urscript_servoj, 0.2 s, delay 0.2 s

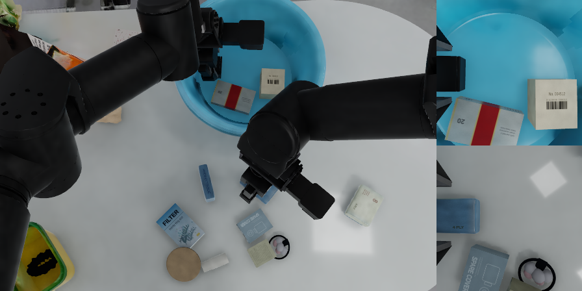R joints -90 -13 127 -90 57 -44 28, 336 -61 33, 0 0 -100, -80 60 0, 64. L joints -72 9 -94 -47 14 31 -49, 594 54 69, 18 -17 -97, -98 0 -18, 53. Camera 156 17 848, 30 2 -95, 5 -100 0
servoj([-1.5716, -0.2356, 2.2246, -1.5629, 0.9892, -0.7717, 0.4964]) # right
rq_move(103) # right
servoj([-1.2597, 0.1604, -1.6445, -0.8118, 0.2407, 0.5444, -0.8491]) # left
rq_move(128) # left

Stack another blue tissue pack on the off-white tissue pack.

servoj([-1.4934, -0.2453, 2.1749, -1.5203, 1.0589, -0.8024, 0.5048]) # right
rq_move(141) # right
servoj([-1.4045, 0.3794, -1.6243, -1.2762, 0.2844, 0.7990, -0.9114]) # left
rq_move(126) # left
